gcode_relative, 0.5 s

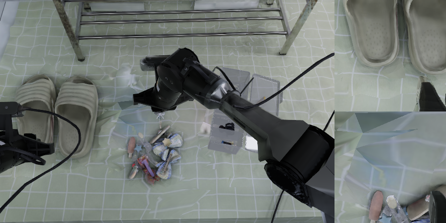R 355 66 96, 12 16 -98, 15 -98 -14, 7. L 237 336 168, 50 0 -86, 2 -100 1, 20. Camera 9 49 761, 45 0 -89, -1 -100 0

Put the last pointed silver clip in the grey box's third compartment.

T1 G91 G1 X2.1 Y-39.3 Z7.6 A0.5 B-2.7 C20.8 S2.3
T2 G91 G1 X0.0 Y0.0 Z0.0 A0.0 B0.0 C0.0 S19.4
